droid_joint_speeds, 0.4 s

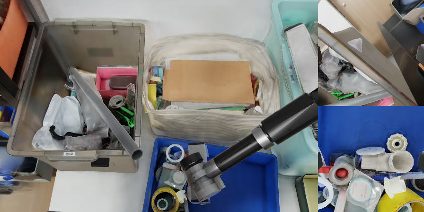R joints 12 97 -33 -116 -93 -69 26, 297 -170 140, 11 -23 -97, -99 -9 -10, 82. L joints 17 49 -52 -105 93 -133 -16, 357 436 380, -2 1 -100, 65 76 -1, 82. Camera 86 -47 998, 47 4 -88, 8 -100 0

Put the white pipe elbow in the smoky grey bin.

[-0.11, 0.38, -0.24, -0.01, -0.18, 0.25, 0.29, 0.00, 0.00, 0.00, 0.00, 0.00, 0.00, 0.00, 0.00, 0.00]
